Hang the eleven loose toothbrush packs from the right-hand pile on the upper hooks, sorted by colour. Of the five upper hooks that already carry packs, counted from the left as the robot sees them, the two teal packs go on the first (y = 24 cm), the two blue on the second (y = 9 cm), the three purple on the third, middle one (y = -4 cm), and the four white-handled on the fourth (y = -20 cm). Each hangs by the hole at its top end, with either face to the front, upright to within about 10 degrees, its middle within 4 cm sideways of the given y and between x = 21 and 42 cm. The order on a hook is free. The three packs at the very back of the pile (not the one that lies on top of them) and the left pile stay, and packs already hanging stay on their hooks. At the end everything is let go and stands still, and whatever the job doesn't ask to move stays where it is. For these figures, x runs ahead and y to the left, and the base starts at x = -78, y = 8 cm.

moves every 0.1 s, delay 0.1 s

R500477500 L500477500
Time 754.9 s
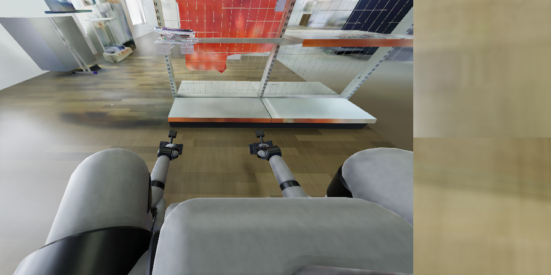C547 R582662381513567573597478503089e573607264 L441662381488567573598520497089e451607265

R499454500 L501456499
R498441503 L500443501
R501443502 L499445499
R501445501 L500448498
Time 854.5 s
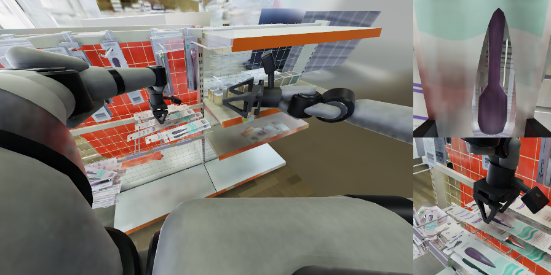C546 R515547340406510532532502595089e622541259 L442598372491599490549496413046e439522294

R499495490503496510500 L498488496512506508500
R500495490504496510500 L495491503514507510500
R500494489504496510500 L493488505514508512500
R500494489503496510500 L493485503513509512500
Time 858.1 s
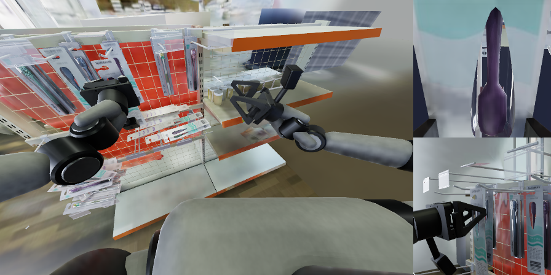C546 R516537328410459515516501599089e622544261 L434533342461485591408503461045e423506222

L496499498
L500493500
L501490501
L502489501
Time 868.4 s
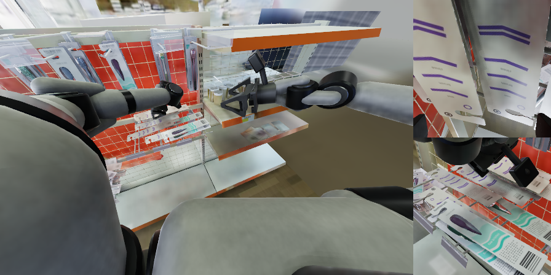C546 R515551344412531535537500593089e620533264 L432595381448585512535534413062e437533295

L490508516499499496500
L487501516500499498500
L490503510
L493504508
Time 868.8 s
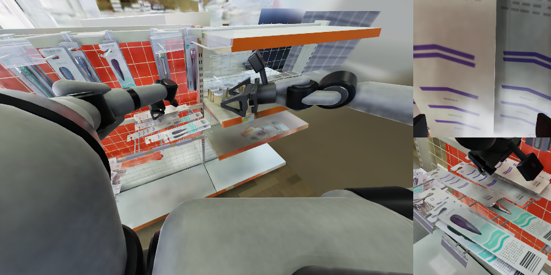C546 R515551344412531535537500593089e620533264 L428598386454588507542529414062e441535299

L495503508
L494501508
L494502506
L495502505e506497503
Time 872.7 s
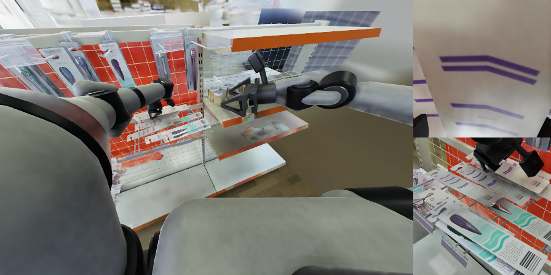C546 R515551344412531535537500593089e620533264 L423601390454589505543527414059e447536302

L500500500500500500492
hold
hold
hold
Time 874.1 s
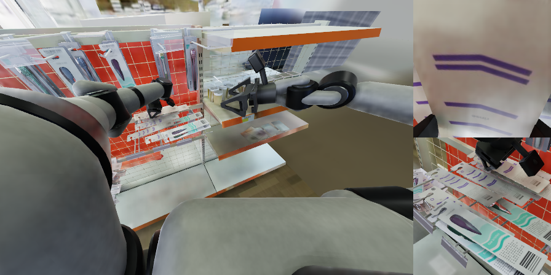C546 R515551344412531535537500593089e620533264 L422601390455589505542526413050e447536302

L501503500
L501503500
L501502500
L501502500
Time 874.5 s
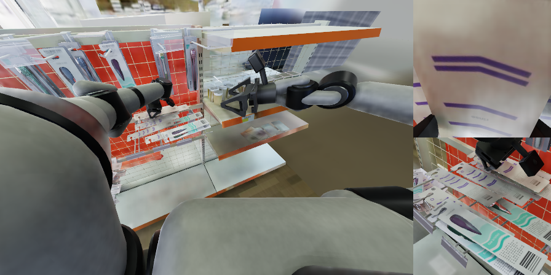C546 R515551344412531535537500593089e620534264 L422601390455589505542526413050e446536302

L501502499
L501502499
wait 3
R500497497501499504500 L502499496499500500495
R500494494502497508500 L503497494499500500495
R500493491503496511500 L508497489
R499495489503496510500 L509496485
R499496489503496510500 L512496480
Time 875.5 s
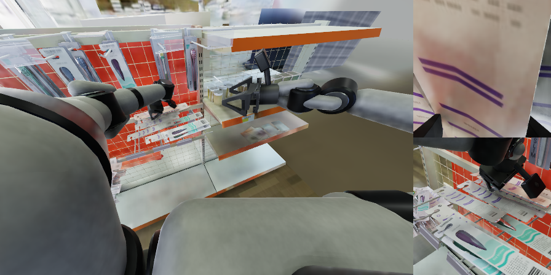C546 R515549342408521534535502594089e621537262 L426602387456589504541524412045e444536301

R500494490504496510500 L513495477
R500496490503496509500 L516483483502501500500
R499496490503496508500 L517471491502503500500
R499497491502497506500 L513468497503503501500e500473493
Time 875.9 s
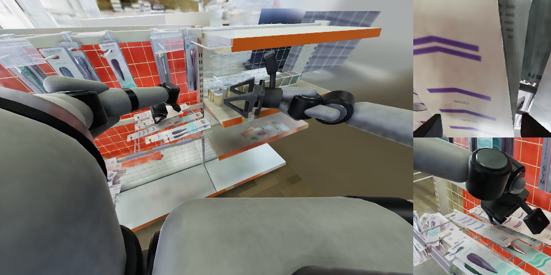C546 R516546340405507531531502595089e622542259 L433600379456590504539523411045e439532297

R499498492502497506500 L515471493503506502500e499472491
R499497492503497507500 L519473490504509503500
R499497491502497507500 L522474488503511503500
R499497490502496507500 L519476484504511505500
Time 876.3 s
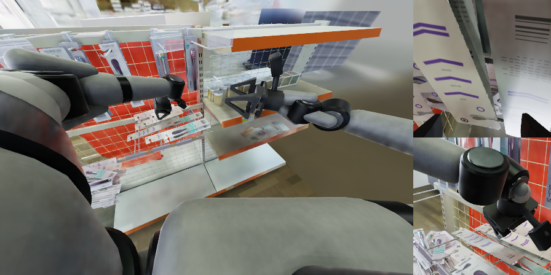C546 R516544338404497529529503596089e622544258 L442591374456589510528525407045e438522293

R499495490503496508500 L518480479504512506500
R499497492502497507500 L513486483504510505500
R498497491503497507500e501500501 L512486484505511507500
R498495489503496509500e501499502 L512486479506513510500
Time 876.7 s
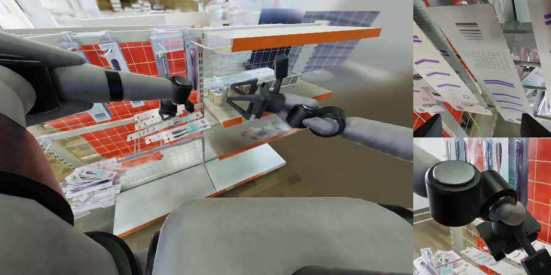C546 R516543336404487526526504597089e622546257 L450586366453586520511528405045e436515287

R498490487505495509500 L517488476505516510500
R499488487506495510500 L515485481506516510500
R499494488504496510500 L510484484507514511500
R498497489503496509500 L510485486508514512500
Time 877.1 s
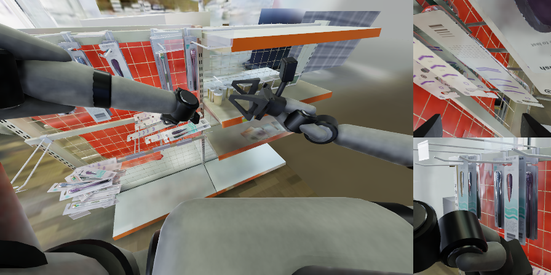C546 R517538333406472521521502598089e622546258 L457584356447577535485532406045e435509282

R498495488503495509500 L510483490508514512500
R498495487503495510500e499493511 L511482492508514512500
R499498492502497506500e500492509 L510479496509514512500
R496496493502497501500 L509478498508514512500
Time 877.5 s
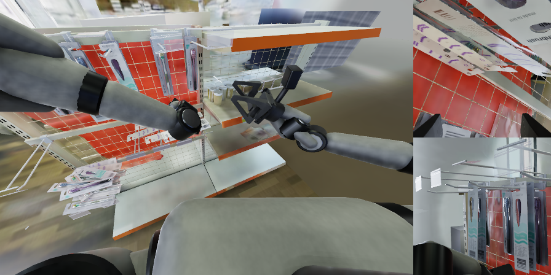C546 R517538330410460518518503598089e622546260 L459580350443565550463534414045e438503279

R496494493503497500500 L507475503509513513500
R497498494 L506474505510513513500
R498498495 L506473508510513513500
R498498495 L506470510510512513500
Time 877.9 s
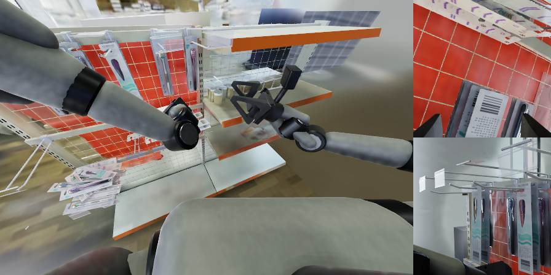C546 R517537329410460516516502599089e622545261 L461572350442548566442533425045e443497276

R499499496 L506468512511511514500
R499499497 L505468513511511514500
L505468514512511514500
L506467514512510514500
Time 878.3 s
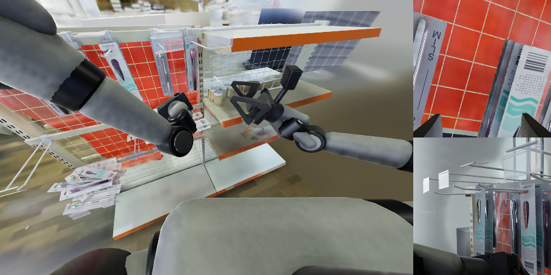C546 R516537329410459515515501599089e622544261 L463562354446529579426528439045e448492274

L509470511512510514500
L512471508513510514500e480511498
L505482499511507513500
L505487495510506512500
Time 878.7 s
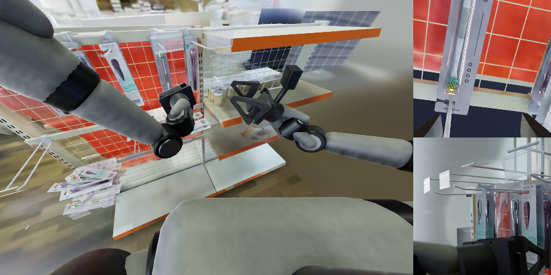C546 R516537328410459514515501599089e622544261 L468550357456504590413521456045e447492273

L512490489510507513500
L513493483509507514500
L507488487506506510500e454525479
L495484491503502504500
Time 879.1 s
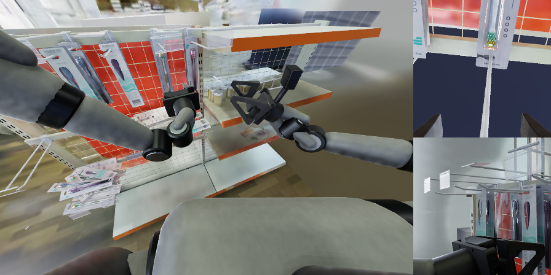C546 R516537328410459514515501599089e622544261 L475545353468483593405508469045e438498272

L495486497502500503500
L501484500
L501485502e489502485
L500483502e488503485
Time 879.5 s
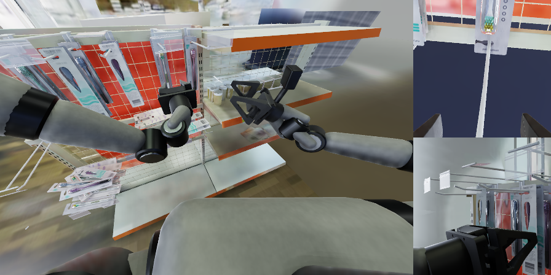C546 R516537328410459514515501599089e622544261 L473540352469481593405506469045e432500266

L497490501
L498494501
L500492501
L501489501
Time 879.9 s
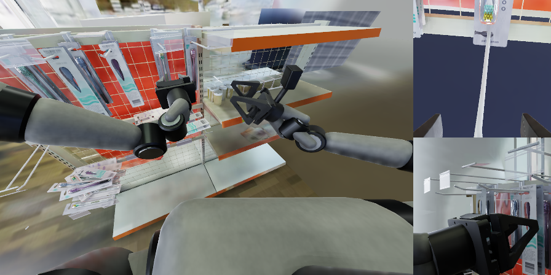C546 R516537328410459514515501599089e622544261 L472537352468481593405506469045e430500262

L501488501
L501488501
L501491501
L501495500e496503496
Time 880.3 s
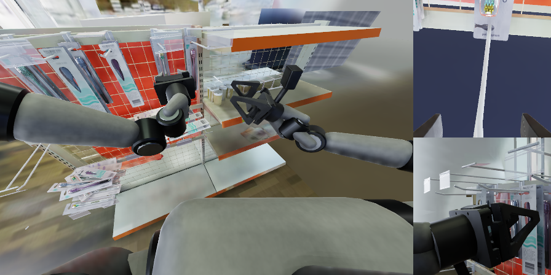C546 R516537328410459514515501599089e622544261 L472534353468481593405506469045e429499260

L502497500e496503497
L502499500
L502499500
L502497499
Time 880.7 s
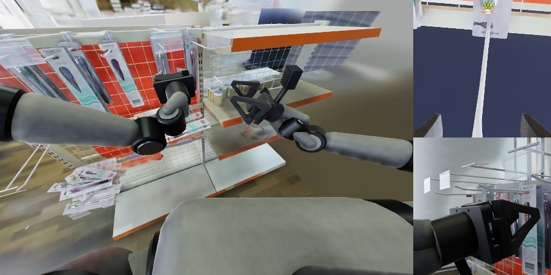C546 R516537328410459514515501599089e622544261 L472533353468481593405506468045e429500259

L501498499
hold
hold
hold
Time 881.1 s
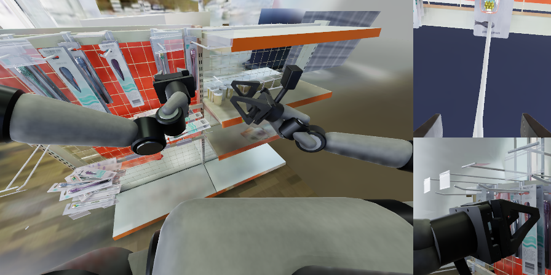C546 R516537328410459514515501599089e622545261 L472533353468481593405506469045e428500259

R500505504499502495500
R499508509497504490500
R500509511497505487500
R501509511497505487500
R501509512497505488500
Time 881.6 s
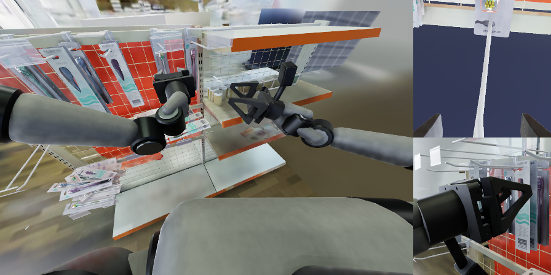C546 R516540331406472518518502598089e623545259 L472533353469480593405506469045e428500259

R500509512497505488500
R500509512497505487500
R501508512497506487500
R502508513497506488500
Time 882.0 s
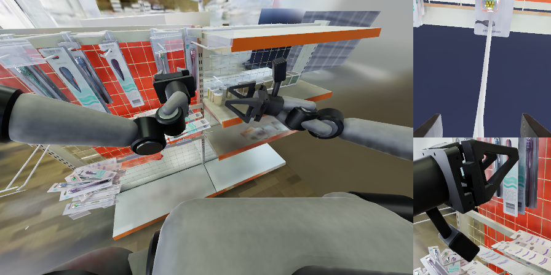C546 R515544334403491524524503597089e623543258 L472533353469480593405506469045e428500259

R502508513497506488500
R502509514497506488500
R502508514497505488500
R502508513497505488500
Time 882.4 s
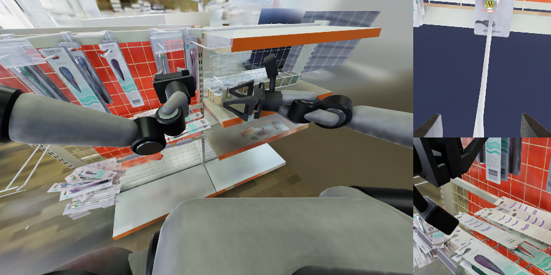C546 R515548338405509530530502595089e622539259 L472533353469480593405506469045e428500259

R502506512497505490500e496494507
R501505510498504492500e496497506
R503511510496504493500
R503515509495504493500
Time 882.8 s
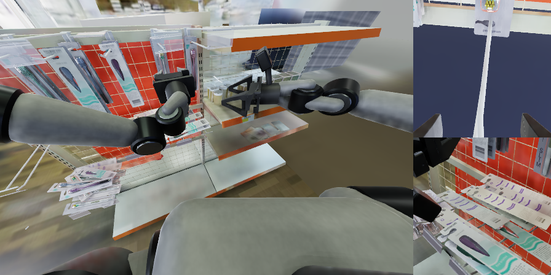C546 R515549341408522533534499594089e621535262 L472533353469480593405506469045e428500259

R502508510497504493500
R502504509498504494500
R502502506499503497500
R502502504e499505501
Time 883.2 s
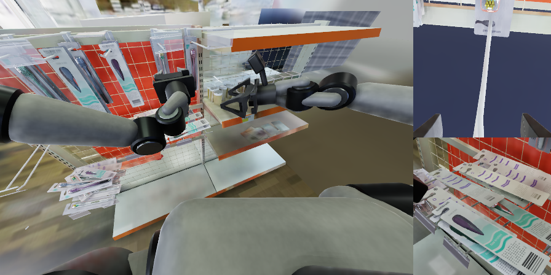C546 R515552343411531535537499593089e620532264 L472533353469480593405506469045e428500259

R502502504e499506501
R503505504
R503506504
R501501502
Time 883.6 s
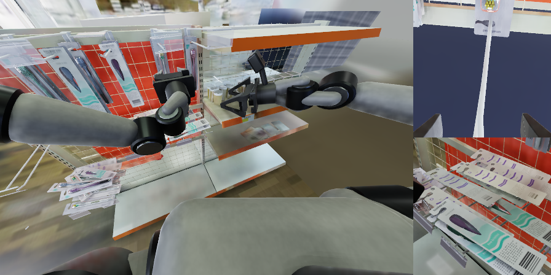C546 R515551343412531536537499593089e620533264 L472533353469480593405506469045e428500259

hold
hold
hold
hold
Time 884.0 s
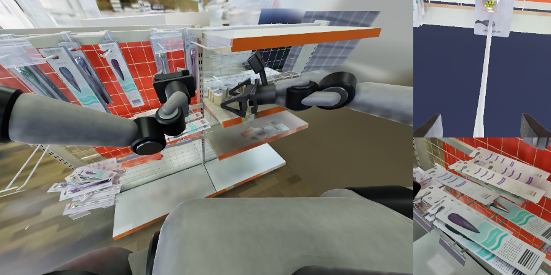C546 R515552344412531536538500592089e620533264 L472533353469480593405506469045e428500259

hold
hold
hold
L495507504497496494518
L489514508494492488518
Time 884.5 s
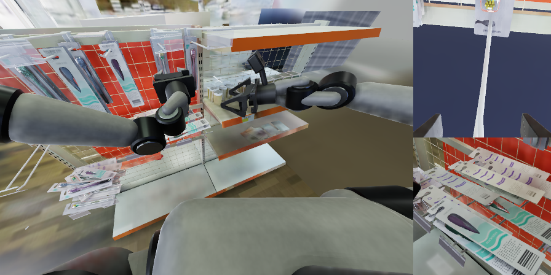C546 R515552344412531536538500592089e620533264 L472533353468481593405507469048e428500260

L484521511492490485510
L484525511492489484500
L484526511492488484500
L484526511492488484500
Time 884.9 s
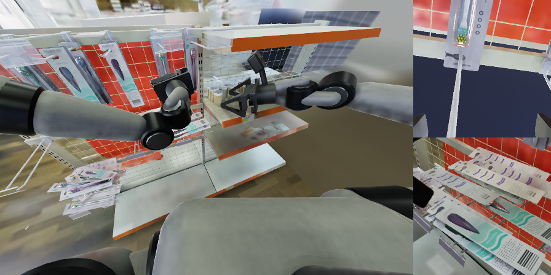C546 R515552344412531536538500592089e620533264 L467539357454497589413521456061e428503264

L484527510493489485500
L484527510493488485500
L484528509492487485500
L486527509493488484500e508504516
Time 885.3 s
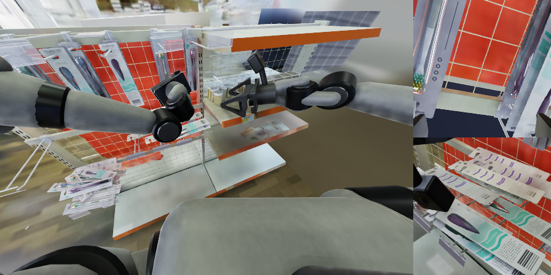C546 R515552344412531536538500592089e620533264 L461548361443516580426533441061e429507271

L487528508493488484500e510503516
L489524509494488486500
L492522509495488486500
L489527507493487485500
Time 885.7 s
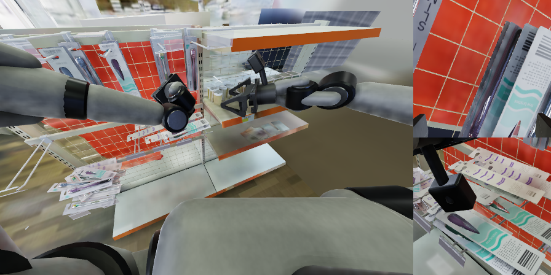C546 R515552344412531536538500592089e620533264 L456556365436535568445541427061e431509276

L488531505492487485500e507506513
L489528506494487485500e509504513
L492524507495488486500
L494522508495487486500
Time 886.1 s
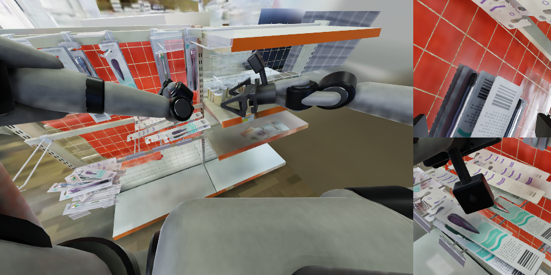C546 R515552344412531536538500592089e620533264 L451567368434555552468542415061e432512282

L491529505494486486500
L492531503493486485500e506510513
L493530502493486485500e508507512
L495524505496487487500
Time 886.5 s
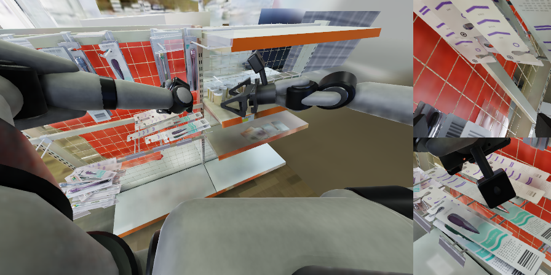C546 R515552344412531536538500592089e620533264 L447577370439571534493538408061e433517286

L497523505496487487500
L496530502494486486500
L495532499493485485500e506513511
L497531499494485485500e508510510
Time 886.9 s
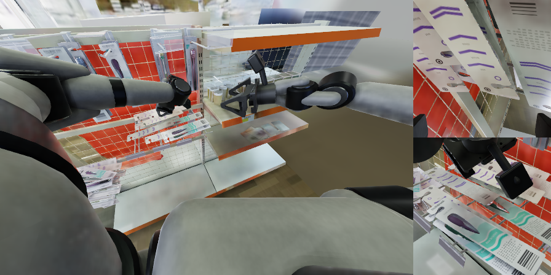C546 R515552344412531536538500592089e620533264 L445585373448583520516533407061e435522290

L498526502496486487500
L499524503496486487500
L497530499494485486500
L495532499494485486500
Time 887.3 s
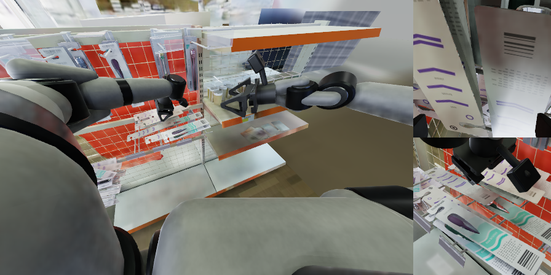C546 R515552344412531536538500592089e620533264 L443594374463592508539523411061e437527294

L490523504495490491500
L487514508497496495500e509503507
L489508510498498497500e510498506
L493502510
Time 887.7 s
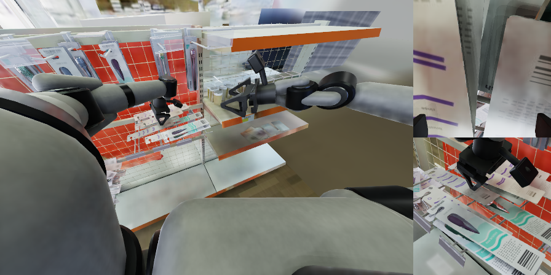C546 R515552344412531536538500592089e620533264 L438602376473596498552513416061e438532297

L496501508
L496501507
L495502505
L495503504
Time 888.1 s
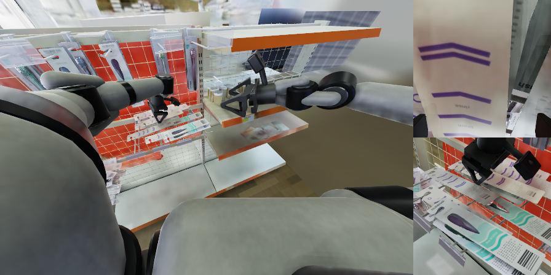C546 R515552344412531536538500592089e620533264 L435601380473596499552514416061e441531298

L497503504
L497504504e508498504
L496504503e508498504
L499502502
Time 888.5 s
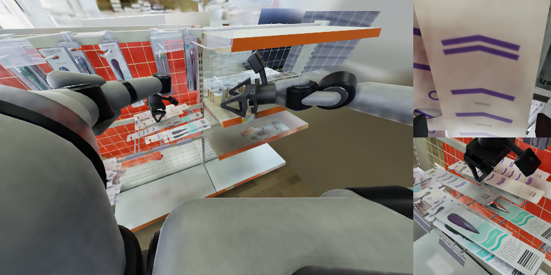C546 R515552344412531536538500592089e620533264 L432602382473596498553513416061e442531299

L502501501
L502502500
L502502500
L502502500
L502502500
hold
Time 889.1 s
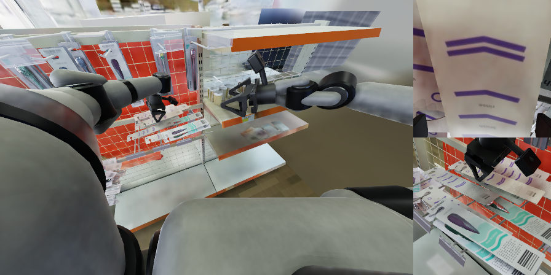C546 R515552344412531536538500592089e620533264 L432602382473596498552513416061e443531300

hold
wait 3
L500503499499498500500
L501506497498496499500
L501507498
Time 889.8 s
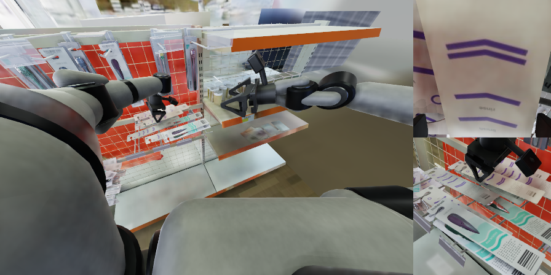C546 R515552344412531536538500592089e620533264 L432602382473596497553512416061e444531300

L501505499
L498506498
L498505498
L498503499
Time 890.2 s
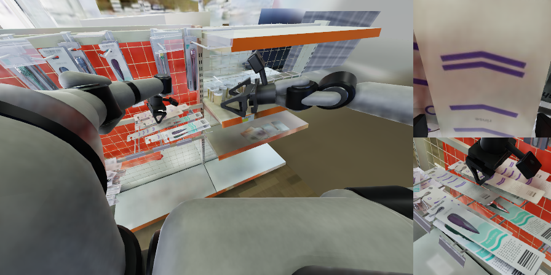C546 R515552344412531536538500592089e620533264 L432604382474597496555511417061e445532301

L499502499
L499502499
L499502499
L499502499
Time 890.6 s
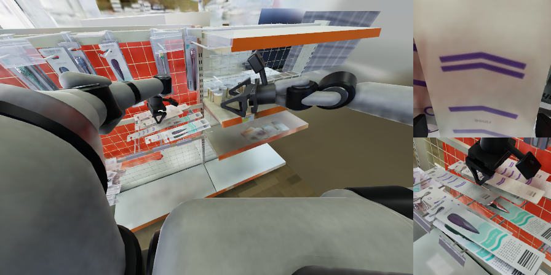C546 R515552344412531536538500592089e620533264 L432604382474597496555511417061e445532301

L499502499
L499502499
hold
hold
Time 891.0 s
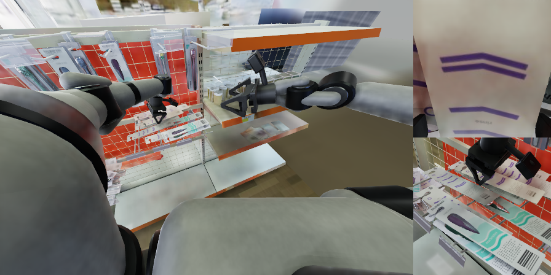C546 R515552344412531536538500592089e620533264 L432604382474597496555511417061e445533301

hold
L500501499500500500495
L500501499500500500495
L500501499500500500490
